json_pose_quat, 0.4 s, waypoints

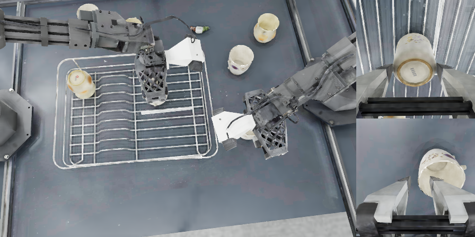R -112 -210 80, 0 -1 -100, 99 17 0, 27. L 47 30 91, 0 -1 -100, -100 -5 0, 61. Camera -298 -9 794, 33 -2 -94, -11 -99 -2
{"right": {"position": [-0.112, -0.210, 0.080], "rotation": [0.004, 0.645, 0.764, -0.004], "gripper": 0.027}, "left": {"position": [0.047, 0.030, 0.091], "rotation": [0.004, 0.723, -0.690, 0.002], "gripper": 0.061}}

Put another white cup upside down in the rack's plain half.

{"right": {"position": [-0.112, -0.209, 0.061], "rotation": [0.002, 0.647, 0.762, -0.003]}, "left": {"position": [0.045, 0.033, 0.082], "rotation": [0.002, 0.723, -0.690, -0.004], "gripper": 0.021}}
